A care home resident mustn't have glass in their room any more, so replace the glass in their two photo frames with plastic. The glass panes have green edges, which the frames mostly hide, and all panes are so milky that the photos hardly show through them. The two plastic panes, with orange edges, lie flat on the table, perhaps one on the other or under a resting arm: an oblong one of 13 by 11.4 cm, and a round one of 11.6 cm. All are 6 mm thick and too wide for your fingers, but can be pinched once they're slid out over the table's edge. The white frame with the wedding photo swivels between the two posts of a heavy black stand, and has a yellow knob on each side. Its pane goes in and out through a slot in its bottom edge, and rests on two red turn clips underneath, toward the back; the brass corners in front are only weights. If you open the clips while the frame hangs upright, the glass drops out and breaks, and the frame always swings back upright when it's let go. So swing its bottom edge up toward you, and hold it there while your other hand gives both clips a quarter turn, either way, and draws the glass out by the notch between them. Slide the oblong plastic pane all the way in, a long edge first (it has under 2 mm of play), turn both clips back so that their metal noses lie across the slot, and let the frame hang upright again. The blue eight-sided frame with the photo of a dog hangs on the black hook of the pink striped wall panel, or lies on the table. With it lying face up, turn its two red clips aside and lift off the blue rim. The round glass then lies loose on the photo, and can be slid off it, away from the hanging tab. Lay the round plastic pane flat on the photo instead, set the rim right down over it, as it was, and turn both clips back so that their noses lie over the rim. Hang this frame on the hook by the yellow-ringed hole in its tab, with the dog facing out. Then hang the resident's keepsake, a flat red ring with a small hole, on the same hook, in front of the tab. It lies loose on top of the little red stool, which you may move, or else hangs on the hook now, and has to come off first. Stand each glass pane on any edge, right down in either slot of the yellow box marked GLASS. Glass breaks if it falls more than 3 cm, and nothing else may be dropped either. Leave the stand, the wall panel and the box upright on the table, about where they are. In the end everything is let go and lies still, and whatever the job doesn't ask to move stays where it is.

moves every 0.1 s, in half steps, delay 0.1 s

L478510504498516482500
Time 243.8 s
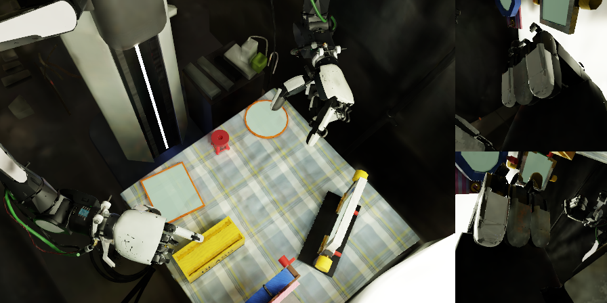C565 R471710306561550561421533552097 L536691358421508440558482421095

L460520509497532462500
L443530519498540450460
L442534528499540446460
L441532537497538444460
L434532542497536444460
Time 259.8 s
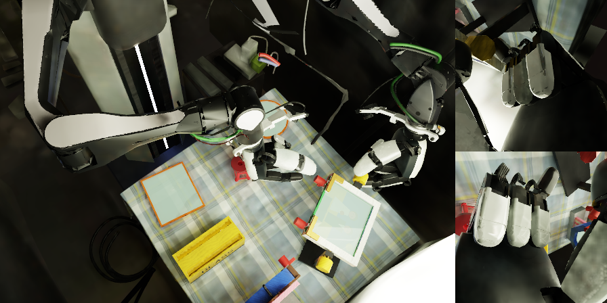C565 R540696332568529433526404486040 L571700331435512425542588477025

R536510486 L496502502
R536510486 L496502502
R523506494500498500469
R512502501500498500469
R504500505500498500480
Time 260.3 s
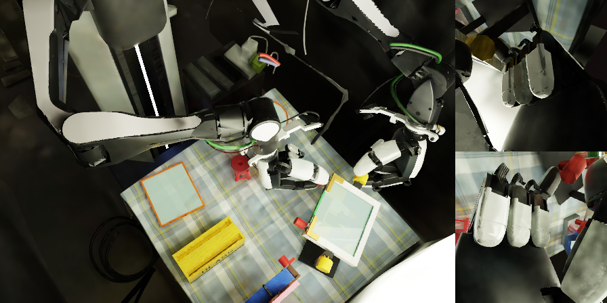C565 R547698328568528433526404486022 L571700331435511425542588477025

R503500507501498498494
R501502503516504491500
R497504498531510483500
R498504496542514478500
R498504496546516476490
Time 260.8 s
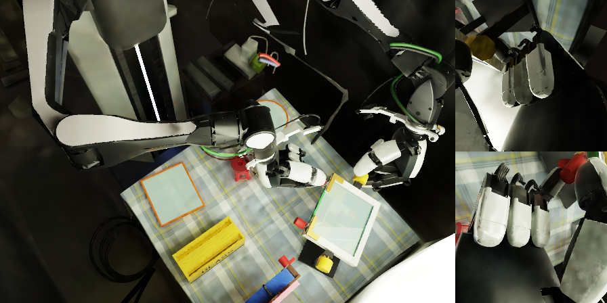C565 R547698328567533434518406472015 L571700331435511425542588477025

R497504498546516476490
R497506498544516475490
R497506498544516475490
R498506499544516475490
R498506499543516476490
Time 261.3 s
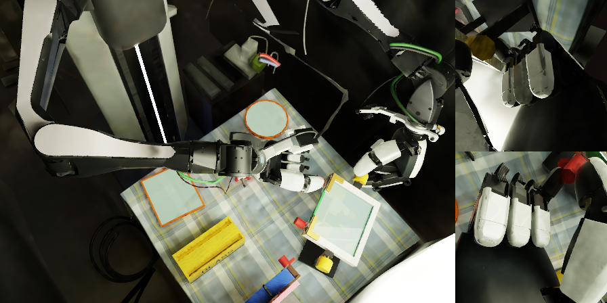C565 R547699328567545441491426433015 L571700331435511425542588477025

R498506499543516476490
R500506500543516476490
R499508502544516479490
R497510501544516479490
R499510502544516479490
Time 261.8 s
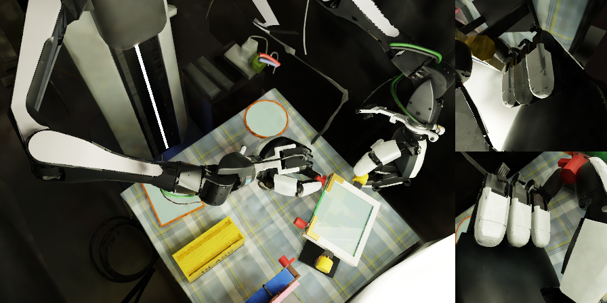C565 R547699328570550450470458415015 L571700331435511424542588477025

R499510502545516480490
R499510504545516480490
R502502501528510488528
R503498499512504494528
R503494499504502498521
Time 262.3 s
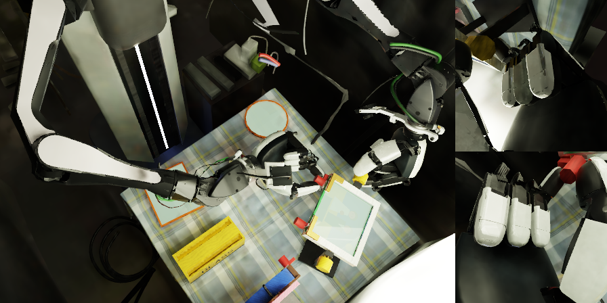C565 R547699329574553458455493411024 L571700331435511424542588478025

R500498500503502499514
R478488514501500498509
R454482529500498500507
R447486485500500500505
R449496433497504501500
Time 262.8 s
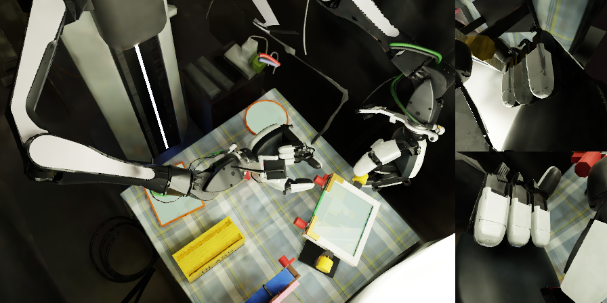C565 R542696333576553462457495410033 L571700331435511425542588477025

R451502396496508502500
R451500396496506502500
R451498405
R452496414498500499500
R468498444
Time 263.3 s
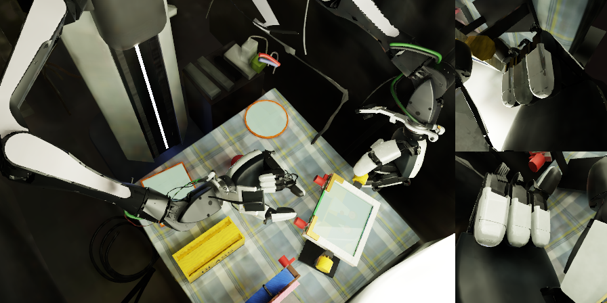C565 R532696314574552458455493411033 L571700331435511425542588477025

R485500473
R496500495
hold
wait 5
R512504494
R521508488
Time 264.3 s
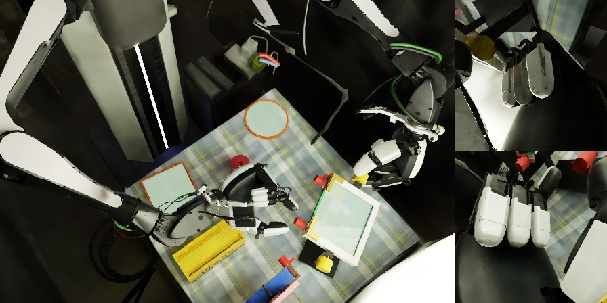C565 R529696308574552458455493411033 L571700331435511425542588477025

R529508486
R532508486
R522504493501500498473
R512500501501500498473
R503500502503500499483
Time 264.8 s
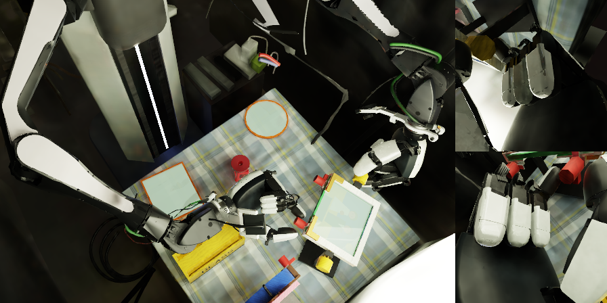C565 R534699306574553458454493411022 L571700331435511425542588477025

R503498499501500498494
R502492497484496506494
R504488498468490514494
R506486499458486519490
R507486500458486519490
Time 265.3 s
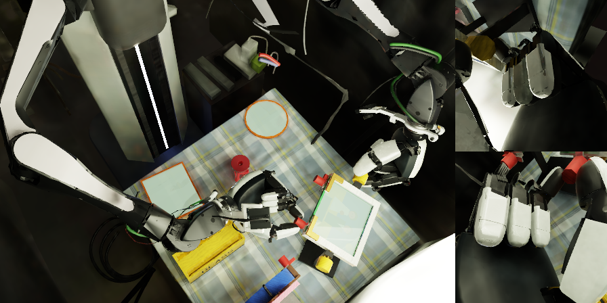C565 R534699306572552454462473411016 L571700331435511425542588477025

R508484503458484519490
R508486506456484518490
R508486506455484520490
R510486507455484520490
R510488510458482519490
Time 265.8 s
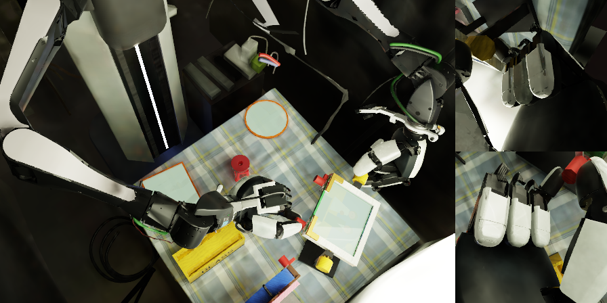C565 R534699306568547444481437424016 L571700331435511425542588477025

R510490510458482519490
R509490511456482521490
R511492512456482521490
R511494512456482521490
R510496514456482521490
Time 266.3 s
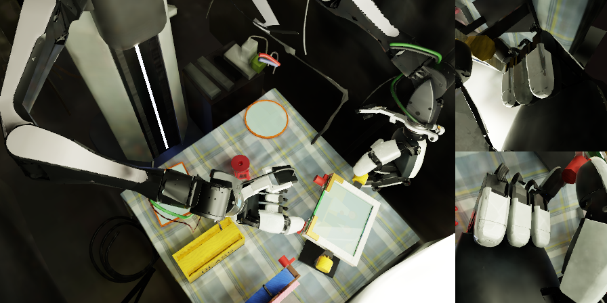C565 R534698306567538437506412453016 L571700331435511425542588477025

R509498516455482523490
R509500516457482524490
R506502512473488515527
R504502508490494508527
R502502504498498503521
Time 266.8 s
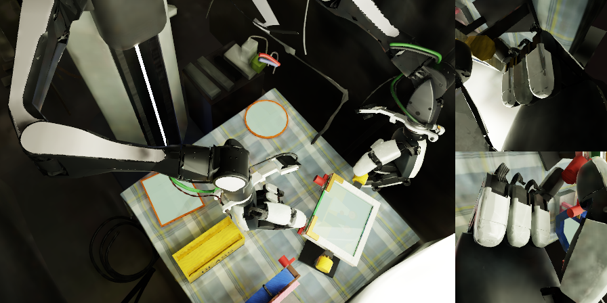C565 R534698306569528434525404485021 L571700331435511425542588477025

R502500501499500502513
R501500498498500499509
R501500498500500500507
R501498498500500500506
R501498498500500500505
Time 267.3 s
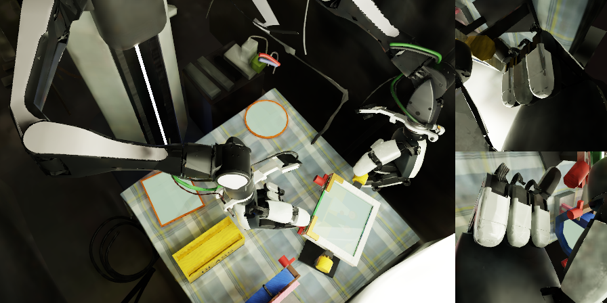C565 R535699306569528434526404486033 L571700331435511425542588477025

R501498498501500498505
hold
R480492511
R460484523500498500500
R452472542509488501492
R454462549519480501492
R499474543520476489495
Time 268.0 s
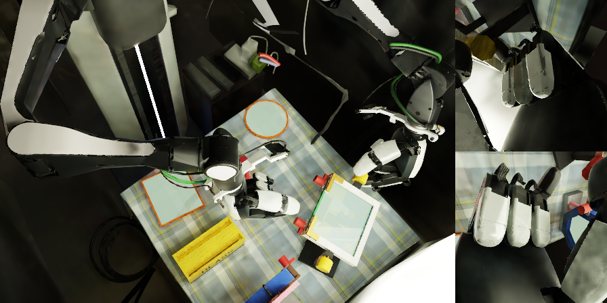C565 R529696314573532440528405484033 L571700331435511425542588477025

R541492533519474479500
R577508502501482488500
R596518477484488501500
R572510487486492503500
R539504507
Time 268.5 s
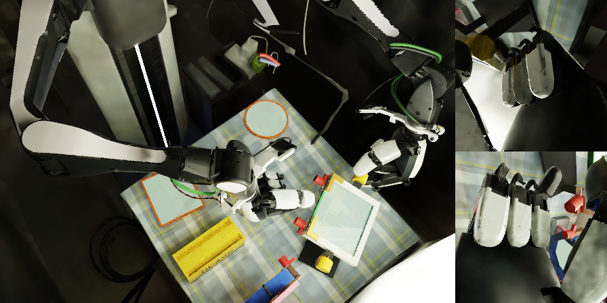C565 R540695315584529455525404486031 L571700331435511425542588477025

R513502514
hold
hold
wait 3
R510504492
R521508488502502501500
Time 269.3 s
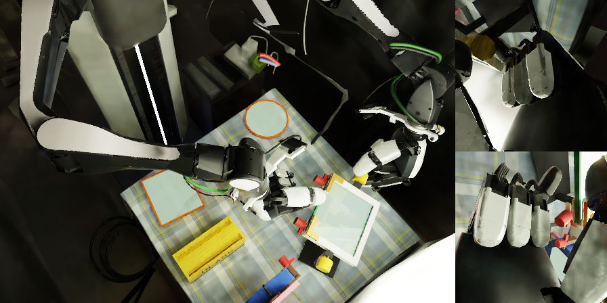C565 R544696316585528456525404487031 L571700331435511425542588477025

R530510484
R534510489
R523506499500498500471
R511502505500498500471
R505500506500498500484
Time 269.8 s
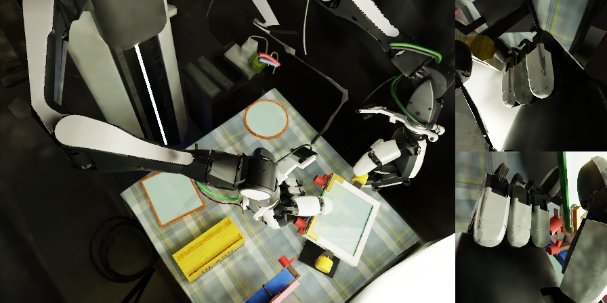C565 R548697313585529455525404487006 L571700331435511425542588477025

R504500505
R502500504
R502500504
R483492517
R464486528
R449482535
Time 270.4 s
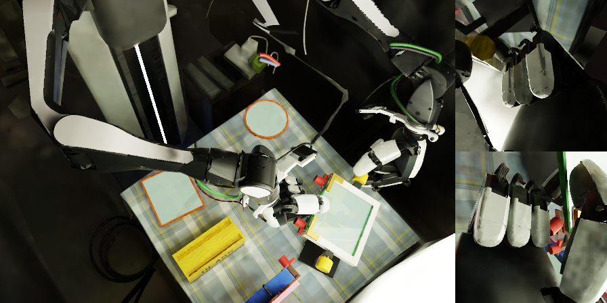C565 R547697314584529454525404487006 L571700331435511425542588477025

R445482535
R445480535
R445480535
R444482532
R444482532
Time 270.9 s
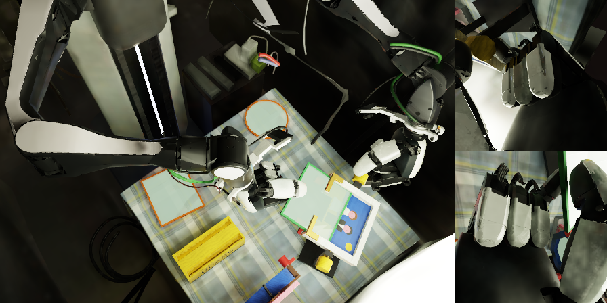C565 R534693322584529455526404487006 L571700331435511425542588477025

R444480529
R445480527
R446480526
R444478525
R464484514
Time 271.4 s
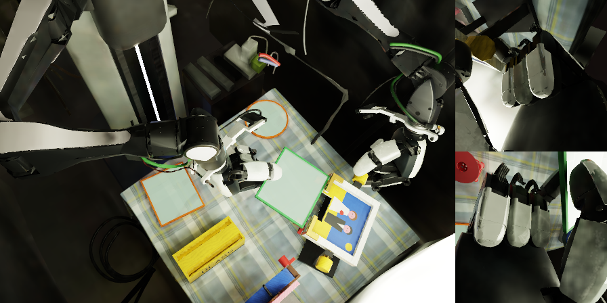C565 R523690329585530456527405487006 L571700331435511425542588477025

R484490501
R498494496
R501496498
R500496500
R500496500
R501496498
R503496499
R503496499
R503496499
R502496501
R502496501
R503496499
R487488491483486496498
R473480483468470493498
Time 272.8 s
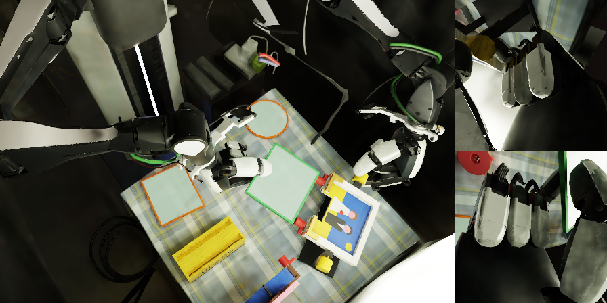C565 R519688330587528459527404492006 L571700331435511425542588477025

R464474478460464494498
R463474472456462497498
R468474476457460499498
R471476475459460503498
R474476475459460506498
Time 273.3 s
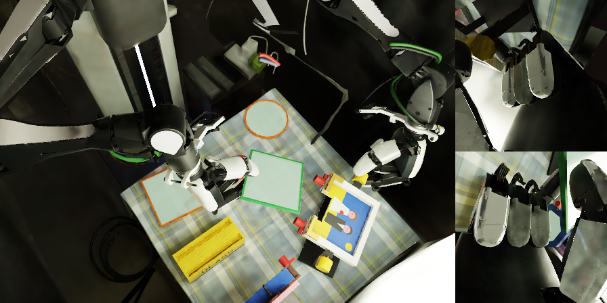C565 R511684325598518488521410537006 L571700331435511425542588477025

R478476472460460509498
R480478472461460514498
R483478471461460517498
R486478468464460521498
R489480470467458523498
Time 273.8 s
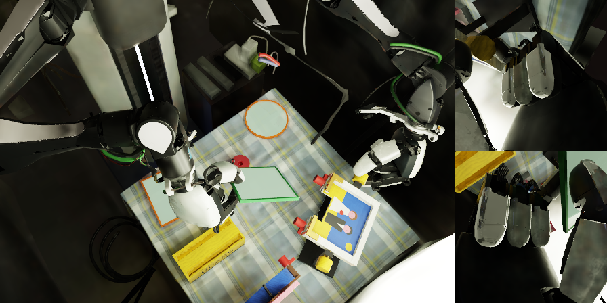C565 R504681319593532515513429570006 L571700331435511425542588477025

R492482470469460524498
R492482470467460526498
R490484472468460529498
R492488473468460532498
R492494473467462533498
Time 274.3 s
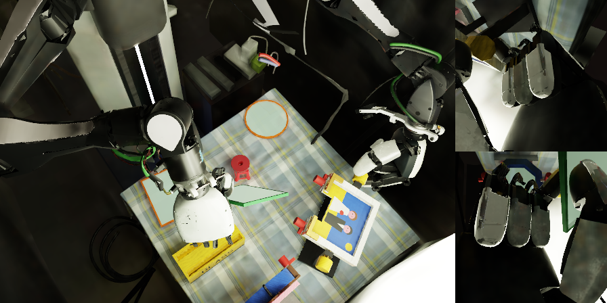C565 R499678311570562534497454589006 L571700331435511425542588477025

R493498471467462533498
R493506471467462533498
R492512470466462535498
R490522472466462535498
R492526473465462534498
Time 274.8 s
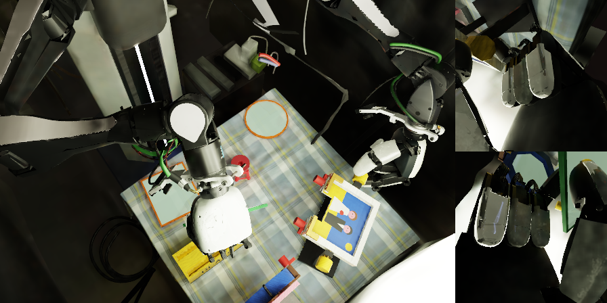C565 R494679301531591528474480594006 L571700331435511425542588477025

R493532475465462534498
R492536480465460534498
R495538482461456532498
R496538485460452530498
R498528496478470519498
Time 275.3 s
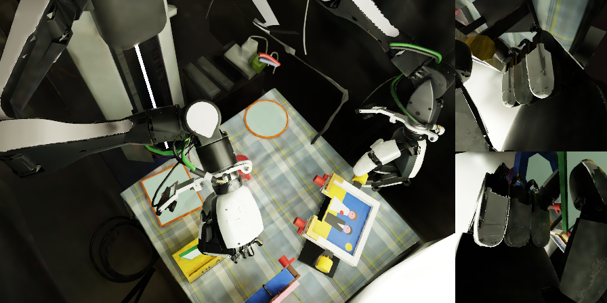C565 R492685294501600502447499585006 L571700331435511425542588477025

R493518503495490507498
R496504499
R498498496
hold
hold
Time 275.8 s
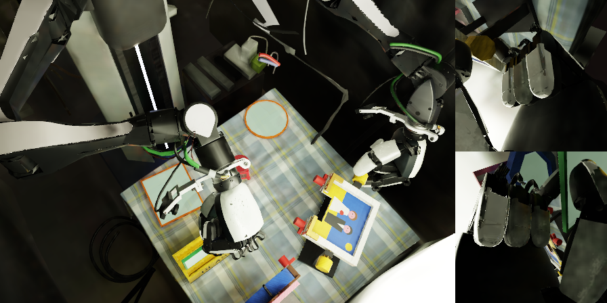C565 R492689294495600496440500580006 L571700331435511425542588477025

hold
R501502498495500497498
R503506499492502494498
R501522503495500497498
R499538504497500501498
R499546502501500503498
R500546500
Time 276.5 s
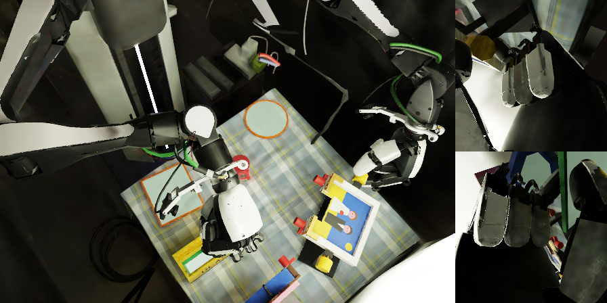C565 R492692293499600491441506581006 L571700331435511425542588477025

R505544496508500506498
R507544490512500508498
R507536493508500506498
R504530501
R504518505502498501518
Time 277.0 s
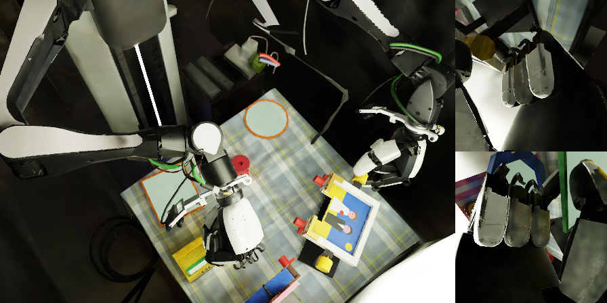C565 R493702292495600497441499581006 L571700331435511425542588477025

R503508502502498501518
R503502502502500501512
R502502501500500500508
R502502504500500500506
R502502504502500501505
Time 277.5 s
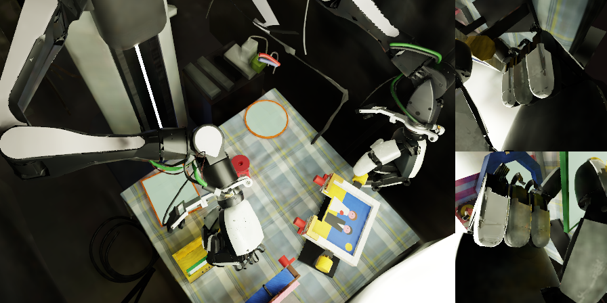C565 R493703292494600497441499580014 L571700331435511425542588477025

R502502504503500499505
R502502504501500498505
hold
hold
hold
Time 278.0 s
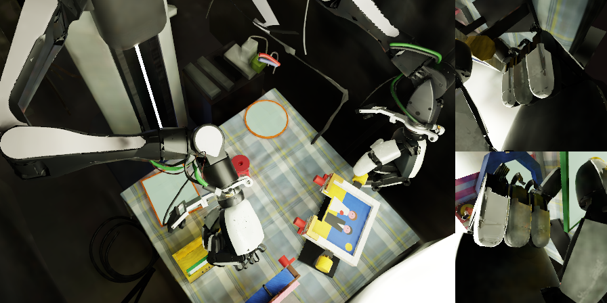C565 R493703292494600497441499580015 L571700331435511425542588477025

hold
R504470501
R509440501
R504434532491500482506
R493448563485500465506
R476496598496500461523
R466530610508504457522
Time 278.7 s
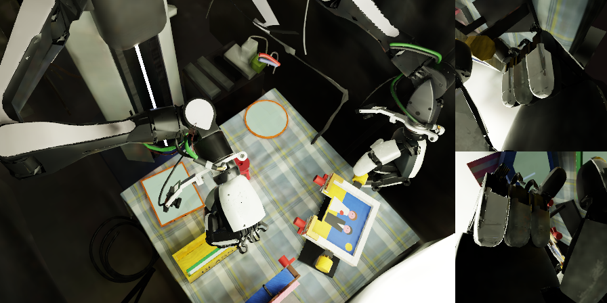C565 R495692303516598492443516581020 L571700331435511425542588477025

R456558606519506465518
R455570597528508470511
R453582589533510477508
R451586585535510481506
R451588588537504482505
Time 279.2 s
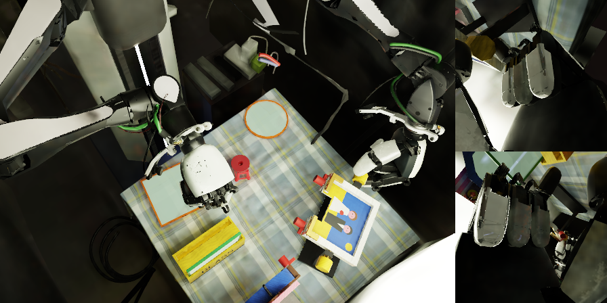C565 R487709327547587513456511589033 L571700331435511425542588477025

R452588591538500480505
R462586566526498487505
R472586541516496494505
R489558519507498497500
R497532508503498499500
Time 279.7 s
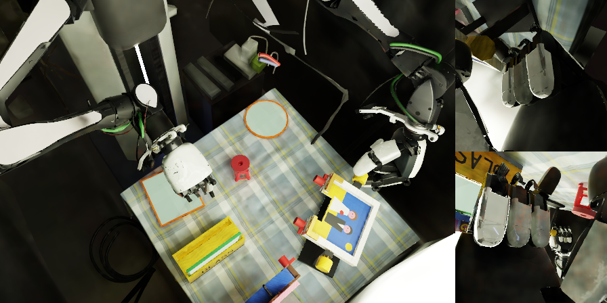C565 R482726340559575529457499590034 L571700331435511425542588477025

R502516504
R502514501
R499516502
R499516502
R500512500
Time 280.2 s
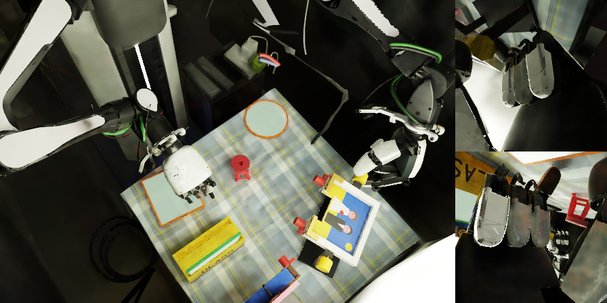C565 R483728341560574529456501590034 L571700331435511425542588477025

R499512502
R499512502
R499512502
R499512502
R499512502
R499512502
R499512502
R499512502
R499512502
R499512502
R499512502
R499512502
R497504501
R494498501503498502500
R494500501
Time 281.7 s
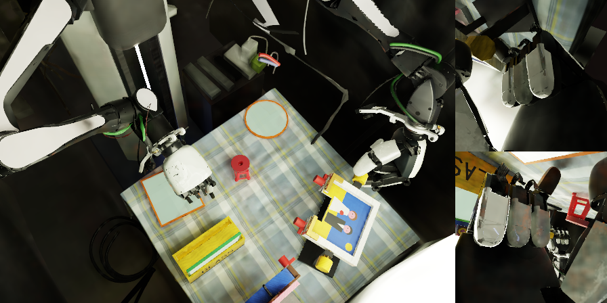C565 R483728341560574529456501590035 L571700331435511425542588477025

R494502501
R484502491
R471502485
R461502478
R459502474
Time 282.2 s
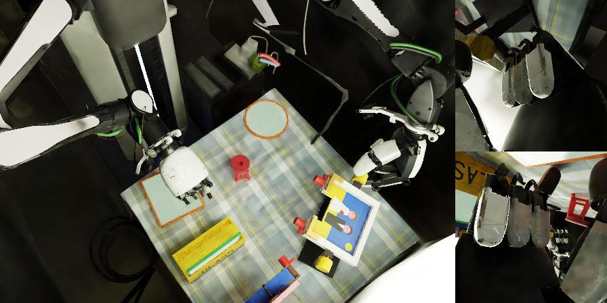C565 R480728340560573531454499589035 L571700331435511425542588477025

R458502473
R458502473
R459502474
R459502474497502505500
R458502476
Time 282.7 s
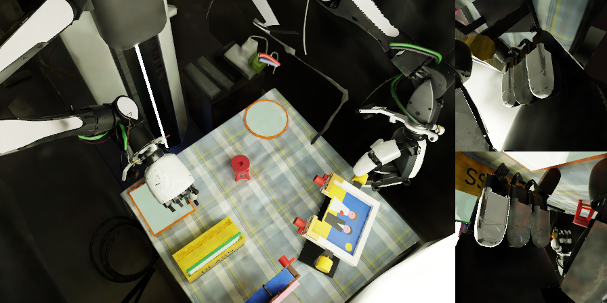C565 R473728336560573531454500589035 L571700331435511425542588477025

R458502476
R460502477
R461500476499502502500
R473500483
R482502488
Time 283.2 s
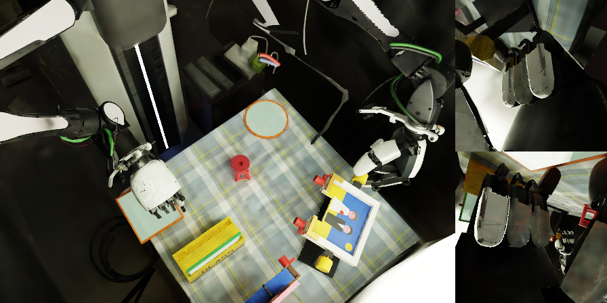C565 R465728332561573531455500589035 L571700331435511425542588477025

R493500495
R497500498
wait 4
R497460493503502499500
R495418489504502498500
R456394465513510492500
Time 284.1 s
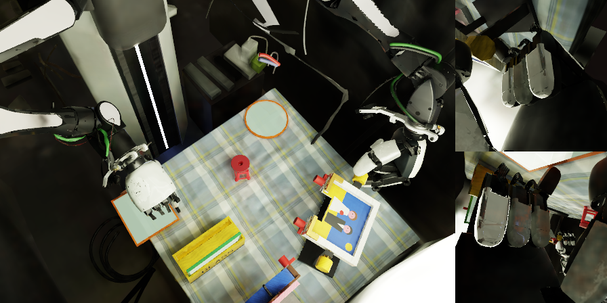C565 R463723333558574534455495589035 L571700331435511425542588477025

R412394444522520489500
R376410451537532499494
R362414468551538504494
R367434479566544507500
R373456476571548513500
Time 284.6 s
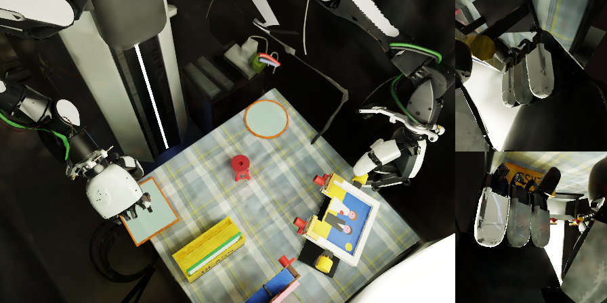C565 R449708330569557544467471590034 L571700331435511425542588477025

R394488453570548519500
R415520437565540523500
R443562431566530524500
R460592431568524525500
R486616447574512519500
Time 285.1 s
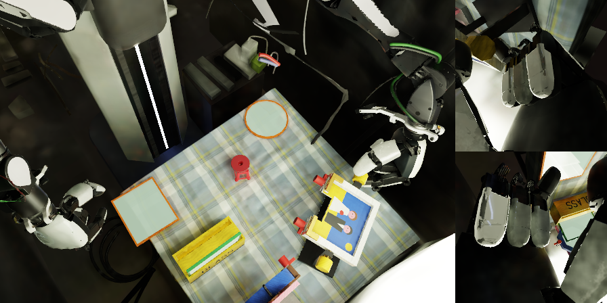C565 R428711317581539544507419558033 L571700331435511425542588477025

R511626456576510509500
R544608482586506489500
R568590500597500472500
R556566510573500475500
R541548514547498481500
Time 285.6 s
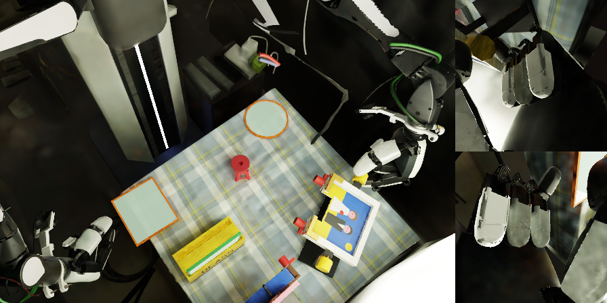C565 R433725310583514553506402516033 L571700331435511425542588477025

R522536518526498491500
R507520515511498498500
R501508506
hold
hold
